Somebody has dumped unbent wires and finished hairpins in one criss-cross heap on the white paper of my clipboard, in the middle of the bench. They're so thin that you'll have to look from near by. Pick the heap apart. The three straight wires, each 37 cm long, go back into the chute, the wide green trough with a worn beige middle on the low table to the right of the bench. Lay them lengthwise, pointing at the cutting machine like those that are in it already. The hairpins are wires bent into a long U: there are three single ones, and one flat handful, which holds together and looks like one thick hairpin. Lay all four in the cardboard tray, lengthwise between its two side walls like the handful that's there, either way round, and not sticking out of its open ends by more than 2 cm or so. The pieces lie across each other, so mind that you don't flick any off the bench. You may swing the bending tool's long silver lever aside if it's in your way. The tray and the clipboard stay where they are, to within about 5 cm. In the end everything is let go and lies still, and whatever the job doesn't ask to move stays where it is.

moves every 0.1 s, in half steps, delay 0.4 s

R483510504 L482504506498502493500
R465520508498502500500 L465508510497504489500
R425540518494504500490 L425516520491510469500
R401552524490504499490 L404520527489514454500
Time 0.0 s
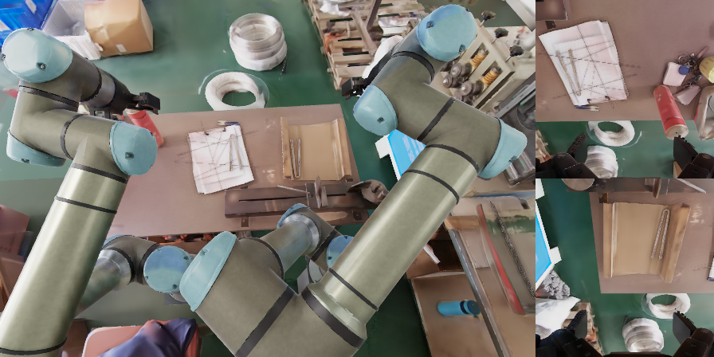C562 R562628380498587549400501495088 L413631371498588547400500496088

R370568531486506498482 L378526533486518433500
R362574533484508498491 L378526533484518426500
R353578535482510499483 L379524531487514429500
R353580535479510501491 L386522533489512437500
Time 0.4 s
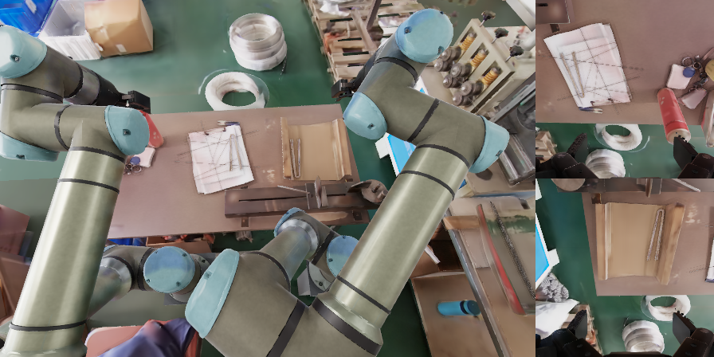C562 R554632382499588548400501496083 L405634373511589544401512500088

R353578535477510500483 L415518524494506459500
R353576535477512500491 L440514518496504474500
R355576535477512500483 L474506506498500491500
R353576533477512500491 L487502503
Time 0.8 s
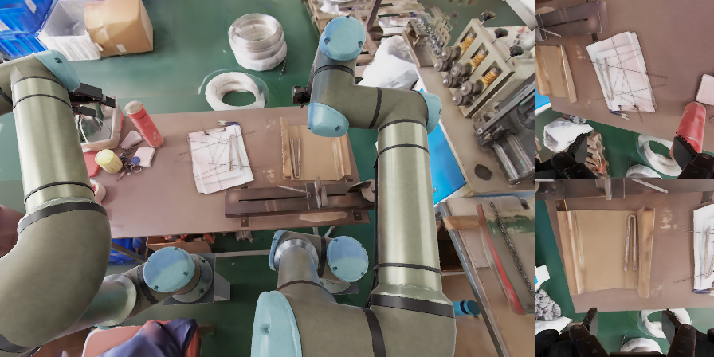C562 R526647389502593536400501501060 L381639380556577532418557507088

R353578535477510500483
R353576535477510500491
R355578535479510503483
R353576533479510503491
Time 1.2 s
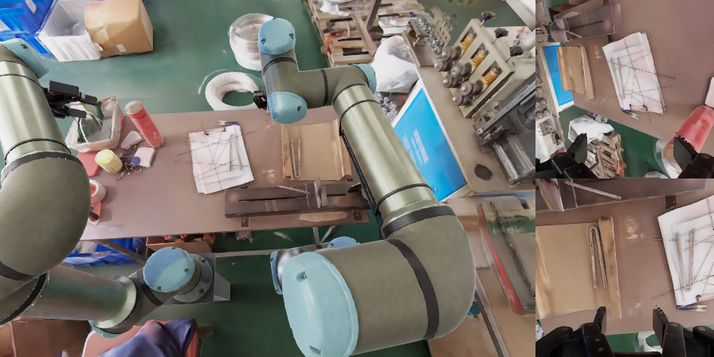C562 R499661395504597522400502508043 L374640382564570530425566507088

R360584532483510502484
R366590532483508502492
R388604527487506501486
R401610522489504501493
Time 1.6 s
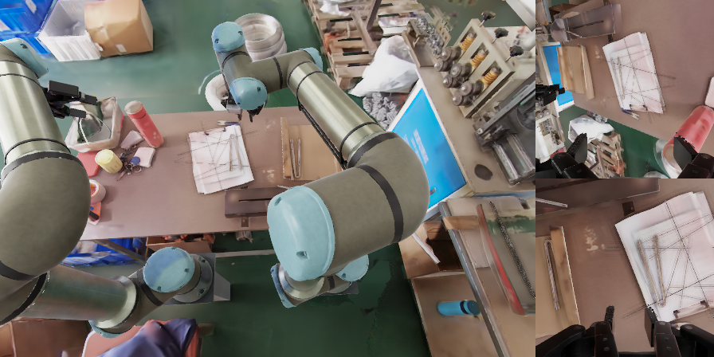C562 R473675401504600508401502514026 L374640382564570530425566507088

R428618517496504501493
R441620514
R465620510
R476618504
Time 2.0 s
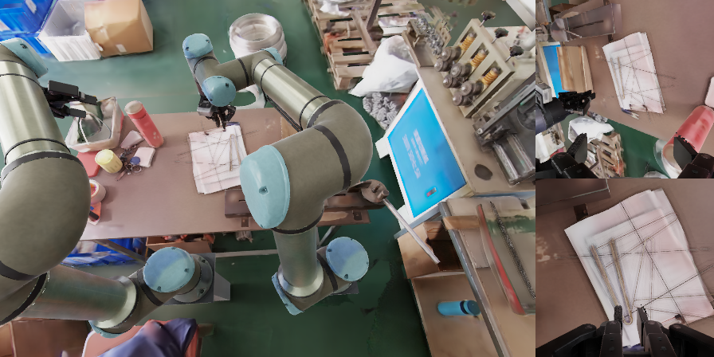C562 R454690406503600500402503518015 L374640382564570530425566507088

R489590501
R494566500
R498530500
R500516500
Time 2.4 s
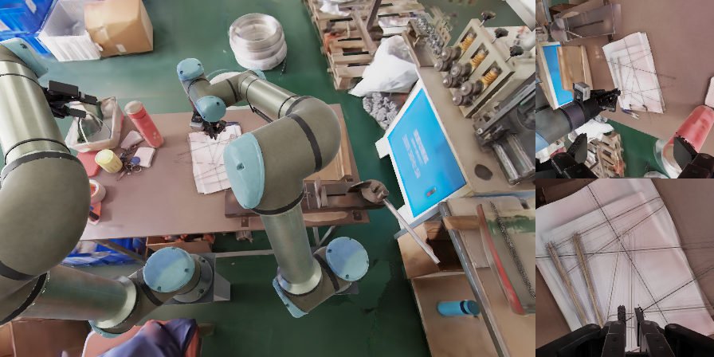C562 R444714408503600499402503519011 L374640382564570530425566507088

hold
hold
R500518500
R500536500500498500500
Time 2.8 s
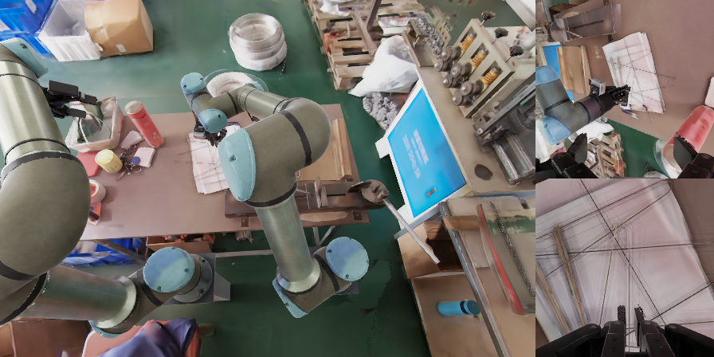C562 R443722408503600499402503519011 L374640382564570530425566507088

R500540498
R500534500
R500520500
R500516500
R500508498
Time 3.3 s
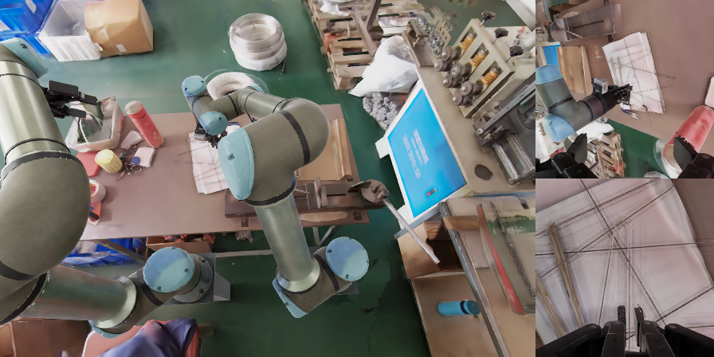C562 R443727408503600499402503518011 L374640382564570530425566507088

R500508500
R500504500500500500489
R500502502500500500489
R500500502500500500490
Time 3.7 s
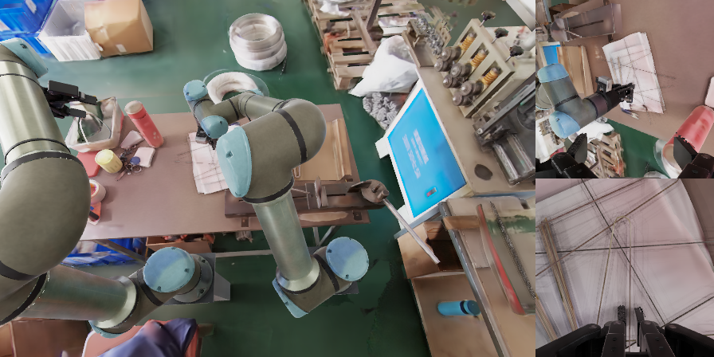C562 R443729408503600499402503518011 L374640382564570530425566507088

hold
hold
hold
R500486500
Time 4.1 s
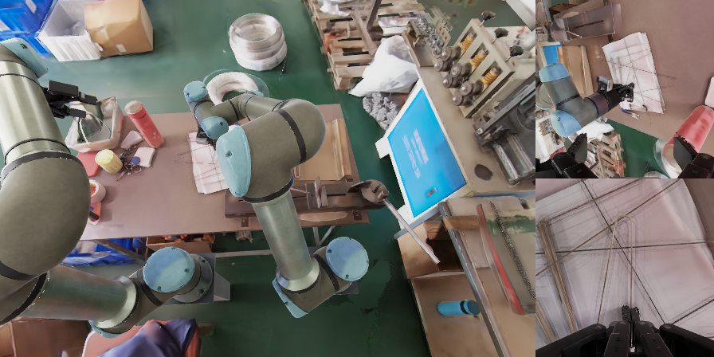C562 R443730408503600499402503518003 L374640382564570530425566507088

R500472500
R506446500
R510428501
R531422502
R545428503
R545448501
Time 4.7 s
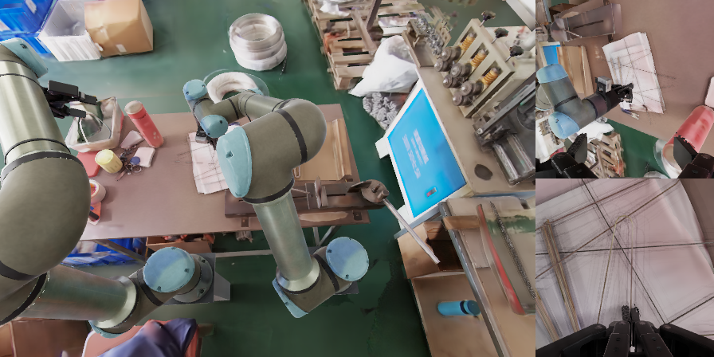C562 R443726408503600498402503518003 L374640382564570530425566507088

R533466500
R517486498
R508492500
hold
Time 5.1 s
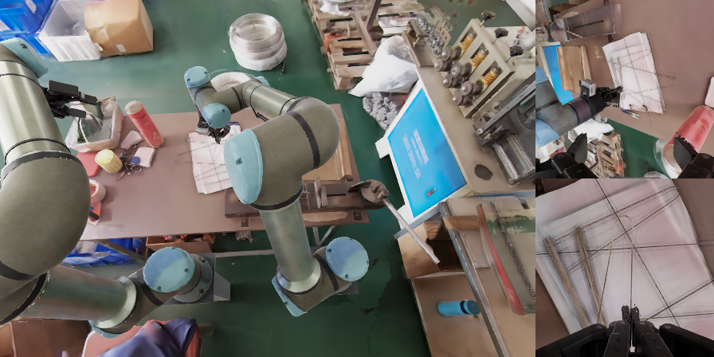C562 R450714408503600498402503518003 L374640382564570530425566507088

hold
hold
R520494501
R537490501500498500497
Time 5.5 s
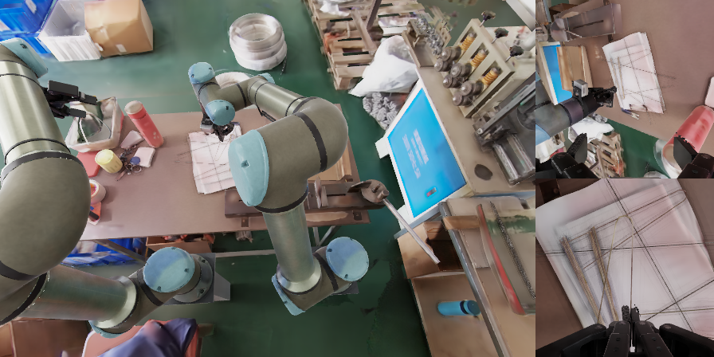C562 R452712408503600498402503518003 L374640382564570530425566507088

R578486501500494502497
R603482501501492502497
R638482502501488504497
R648482501501486504497
R659486501501482504497
R659488501501482504497
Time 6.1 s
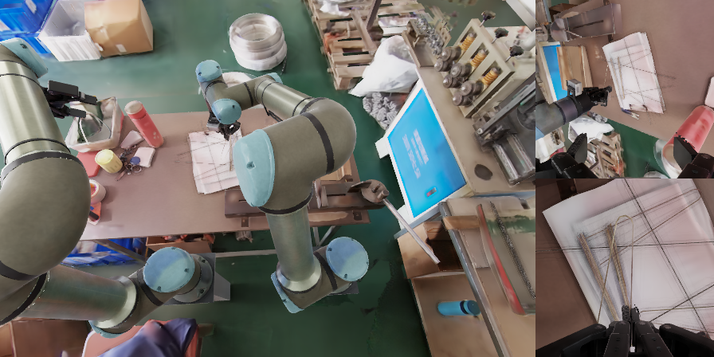C562 R463710408502600498401502516003 L374640382564570530425566507088

R659494501501480504497
R659496501500480506497
R659500501501482504497
R659500501501484504497
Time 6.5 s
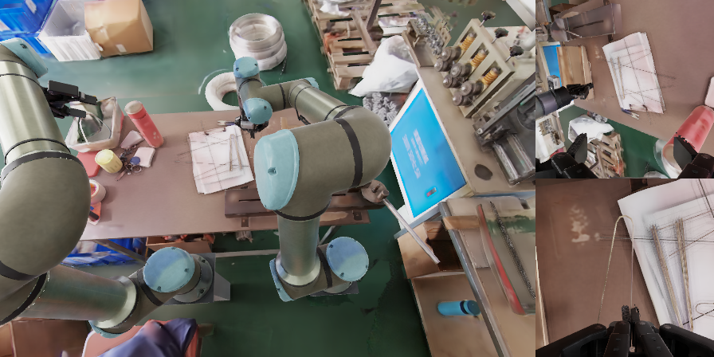C562 R490707409500600499400500506003 L374640382564570530425566507088

R644516502501488504497
R628530500501490504497
R582570500
R550598498
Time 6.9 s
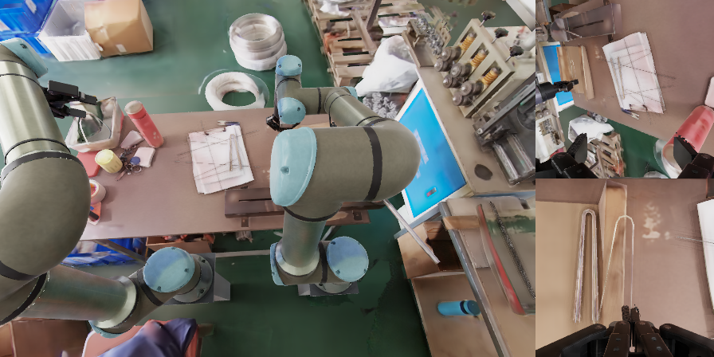C562 R516707409497600499400497495003 L374640382564570530425566507088

R517604498
R509588498
R500560500
R499544498
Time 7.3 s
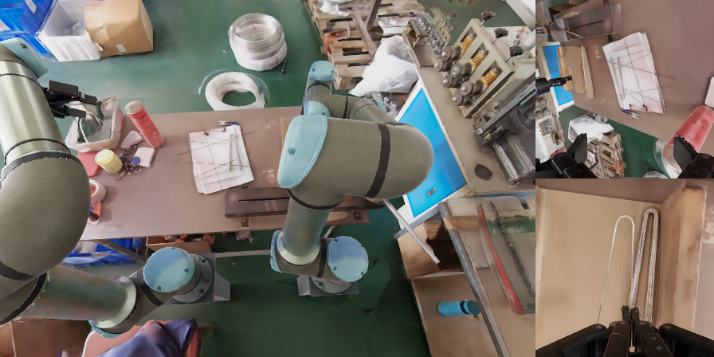C562 R536714409495600500401495490003 L374640382564570530425566507088

R499520498500500500514
R499510498500500500508
R500502500500500500508
hold
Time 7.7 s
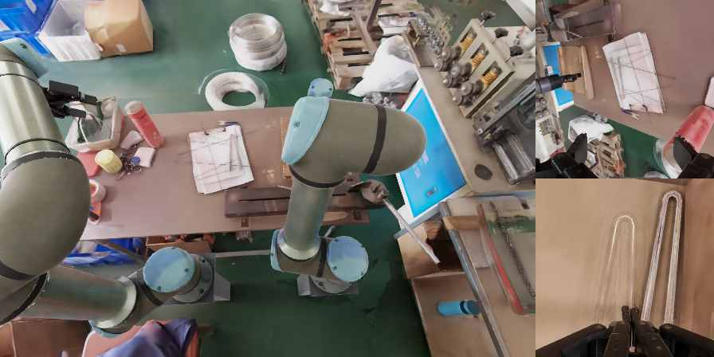C562 R538729409495600500401495490003 L374640382564570530425566507088

hold
hold
R500482500
R500462500
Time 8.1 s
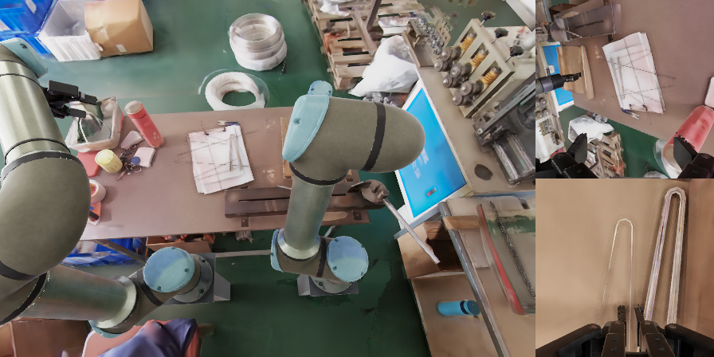C562 R538730409495600500401495490011 L374640382564570530425566507088

R498420500
R498396500
R475386492500504500500
R453398484500508500500
R405432468500528498500
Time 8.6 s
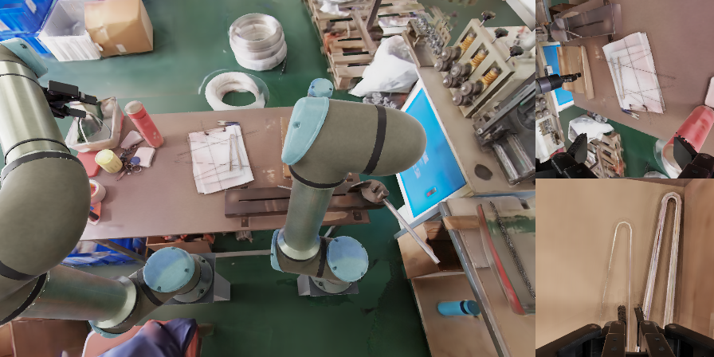C562 R538725409495600499401495490011 L374640382564570530425566507088

R378460459503546497500
R355486446503568495500
R353492446503576495500
R351494445501586494500
